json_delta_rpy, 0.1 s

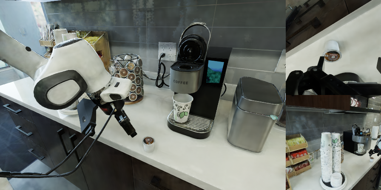R 490 -231 112, 35 -17 -92, 47 88 1, 88. Camera 178 -533 478, 70 53 -47, 59 -81 -3

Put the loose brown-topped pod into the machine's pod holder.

{"arm": {"position": {"x": 0.9, "y": -7.1, "z": -2.2}, "rotation": {"roll": -0.2, "pitch": -0.2, "yaw": -0.2}}}
